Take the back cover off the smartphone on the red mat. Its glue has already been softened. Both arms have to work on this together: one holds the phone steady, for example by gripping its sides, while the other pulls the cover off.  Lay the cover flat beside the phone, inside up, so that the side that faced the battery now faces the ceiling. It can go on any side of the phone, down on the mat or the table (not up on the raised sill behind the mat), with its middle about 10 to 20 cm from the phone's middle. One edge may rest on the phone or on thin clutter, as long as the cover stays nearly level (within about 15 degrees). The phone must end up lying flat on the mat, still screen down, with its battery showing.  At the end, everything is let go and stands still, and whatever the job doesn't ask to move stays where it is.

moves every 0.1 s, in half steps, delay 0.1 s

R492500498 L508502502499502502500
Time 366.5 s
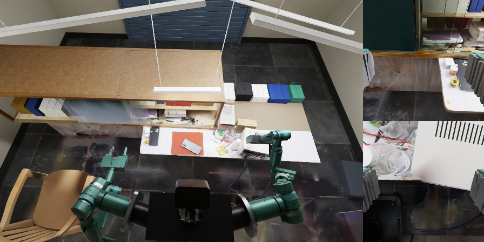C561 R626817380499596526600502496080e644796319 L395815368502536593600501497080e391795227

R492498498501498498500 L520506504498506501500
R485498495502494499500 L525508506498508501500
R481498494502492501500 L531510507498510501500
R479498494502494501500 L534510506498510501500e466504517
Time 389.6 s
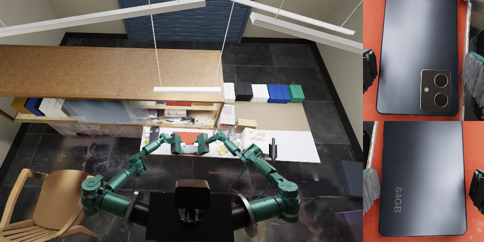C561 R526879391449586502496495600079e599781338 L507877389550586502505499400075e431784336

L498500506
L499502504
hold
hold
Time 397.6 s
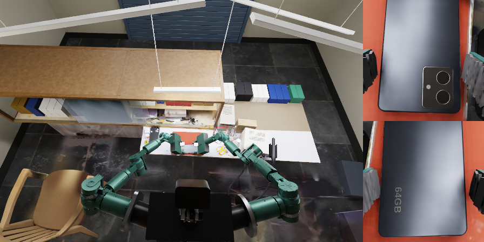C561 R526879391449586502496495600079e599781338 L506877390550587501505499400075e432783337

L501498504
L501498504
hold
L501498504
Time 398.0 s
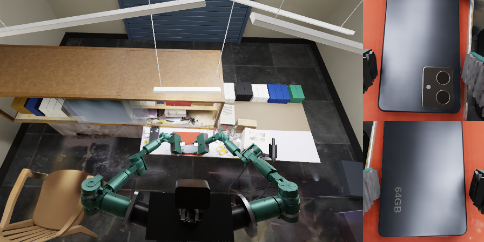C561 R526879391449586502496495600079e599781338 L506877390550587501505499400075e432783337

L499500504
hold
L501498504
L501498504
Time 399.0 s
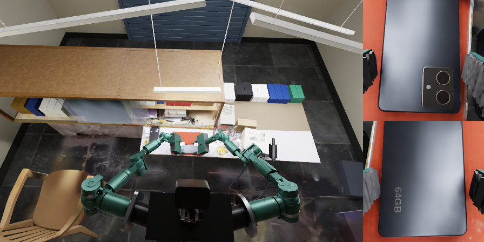C561 R526879391449586502496495600079e599781338 L506877390550587501505499400075e432783337

L501498504e489504501
L500498506
L500500506
L501498504e492506498
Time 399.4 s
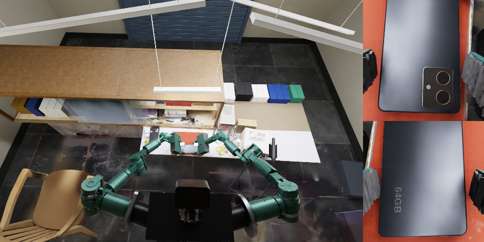C561 R526879391449586502496495600079e599781338 L506877390550587501505498400075e432782337

L499498504e488508498
L499500504
L499500504
L499500504
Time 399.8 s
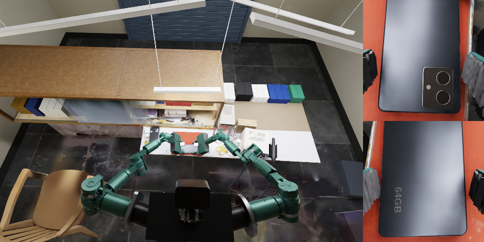C561 R526879391449586502496495600079e599781338 L506877390550587501504499400075e432782337

L499500504
L501500504
hold
Le492504500
Le490506499
Le490506499
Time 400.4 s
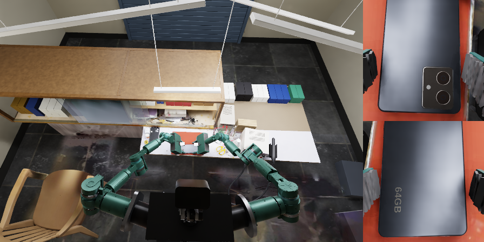C561 R526879391449586502496495600079e599781338 L506877390550587501505499400075e432782337

Le490506499
Le490506499
Le490506499
L499500502e486508498
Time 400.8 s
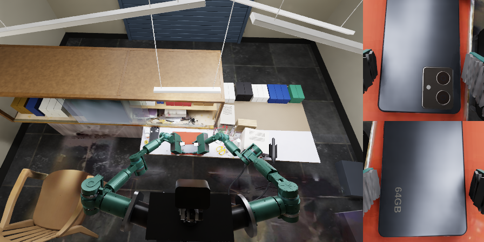C561 R526879391449586502496495600079e599781338 L506877390550587501505499400075e432782337

L500500500e484510499
L499500502502500501490
L499500504502500501490
L501500502502500499493
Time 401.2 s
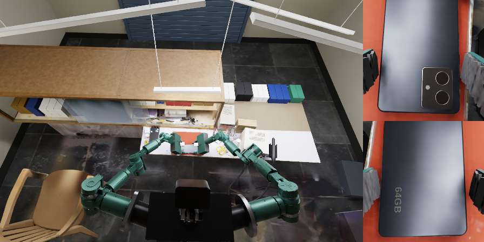C561 R526879391449586502496495600079e599781338 L507877390550587501503499400069e431783337

L486500511e489506501
L493496504
L497498503e506496502
Le513490504
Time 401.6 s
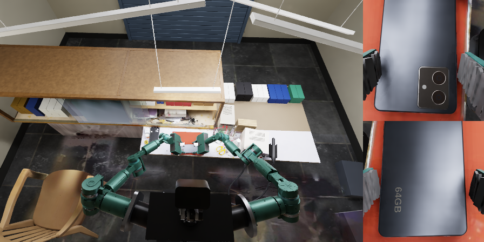C561 R525879391449586502497495600079e599781338 L506877390550586502504500400067e429784337

Le511492503
Le511492503
Le511492503
L499500504502500501510
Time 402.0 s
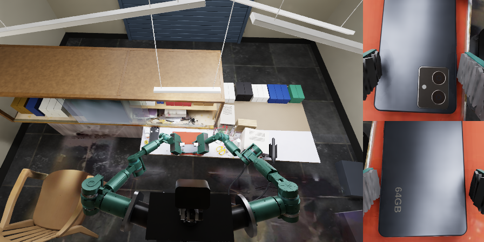C561 R525878391449586502497496600079e599781338 L506877390550586502504500400067e429784337

L499500504502500501510
L498500506500500500505
L498500506
L501500504
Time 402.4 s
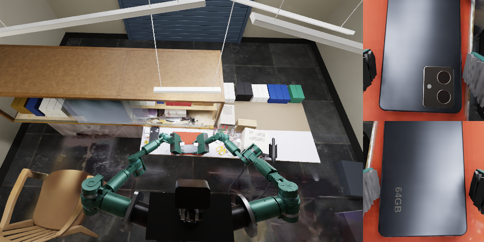C561 R525878391449586502497495600079e599781338 L506877391550586503505500400077e430784337

L501500504
L501500504
L499502504
hold
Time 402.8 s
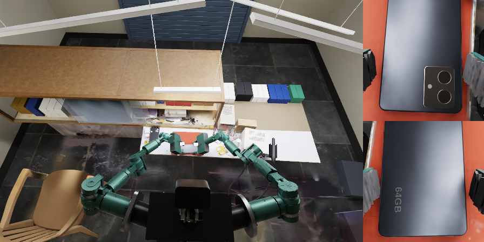C561 R525879391449586503497495600079e599781338 L506878391550586502505500400077e431783337

hold
hold
hold
L501500502502500501488
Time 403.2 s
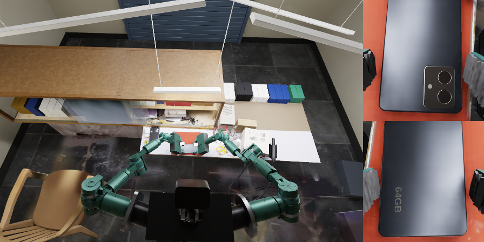C561 R525879391449586503497495600079e599781338 L506878391550586502505500400077e432783337

L502500501502500501488
L499500502502500501491
L499500502500500500491
L499500502500500500491
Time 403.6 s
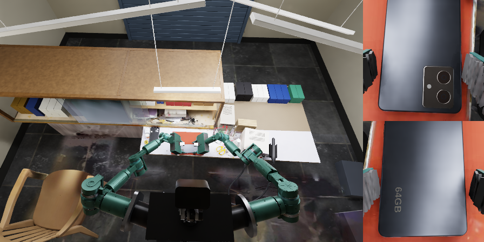C561 R526879391449586503496495600079e599781338 L506878391550586502505500400075e431783337

hold
hold
hold
L500498500
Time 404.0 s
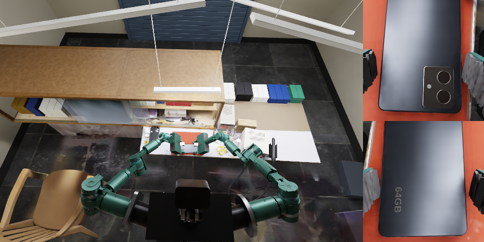C561 R526879391449586503497495600079e599781338 L506878391550586502505500400075e431783337

L500496500
L498496501
L499494502
L500494500
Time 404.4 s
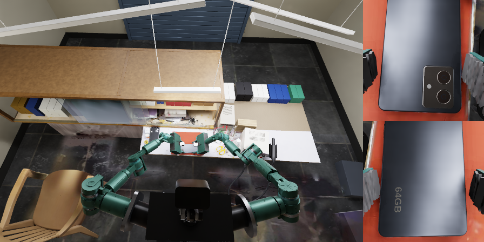C561 R525878391448586503497495600079e599781338 L506877391550587502505500400075e430784337

L500492500
L500490500
L500490500
L499492502
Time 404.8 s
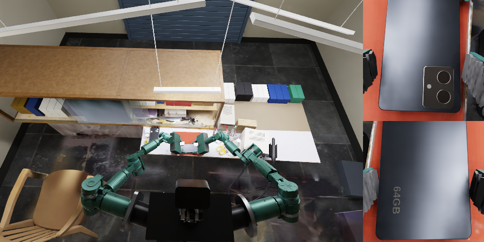C561 R525878391449586502496495600079e599781338 L506875391550587503504501400075e428784337

L498492501
L500494500
hold
hold
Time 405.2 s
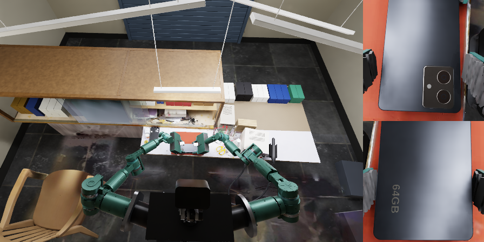C561 R525878391449586502496495600079e599781338 L505874391550587503504501400075e426784338

hold
R500500500502500501514
hold
hold
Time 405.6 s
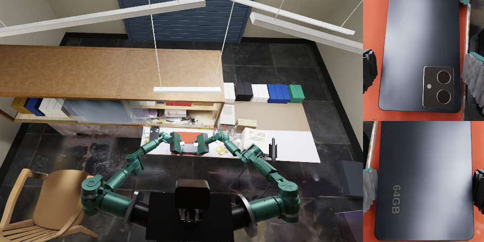C561 R525878391448586503496494600081e599781338 L505874391550587503504501400075e426784338

hold
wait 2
R500498500
R500496500
R506486500 L496498501
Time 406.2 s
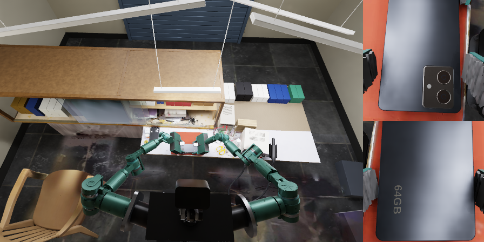C561 R525878391448586503496494600081e601782337 L506874391550587503504501400075e426785338

R513478500 L492496500
R511484499 L492498500
R513486500498502499500 L487498500
R516482501498504499500 L484494499
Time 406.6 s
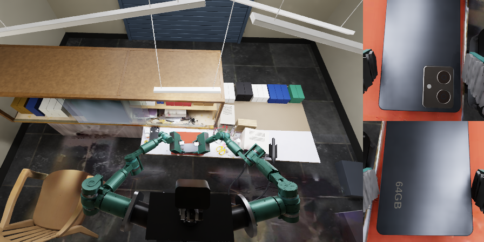C561 R526874391448585503496494600081e605783337 L505873391550586503504501400075e424785338

R521480500498504499500 L481494501
R521480500498506499500 L483494501
R515488500 L487496500
R519484499498512501500 L486492498498492499490
